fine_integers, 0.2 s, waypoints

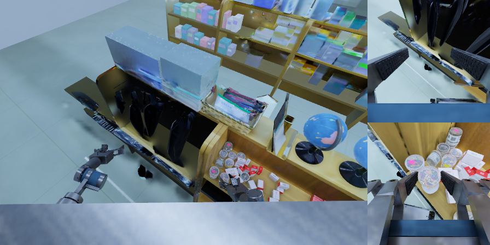R 427 -242 90, 69 14 -71, 21 -98 0, 54. L 570 399 210, 73 1 -68, 2 -100 0, 92. Base. Camera 51 -3 1103, 61 0 -79, -1 -100 -1
42667,-24233,9035,-28259,-2974,-11561,5428,56952,39891,20988,-28766,-299,-12500,9201,0,0,0

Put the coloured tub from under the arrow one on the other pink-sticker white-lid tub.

42544,-24152,8685,-28249,-2990,-11541,4439,56959,39905,21016,-28769,-300,-12483,9200,-1,2,-1
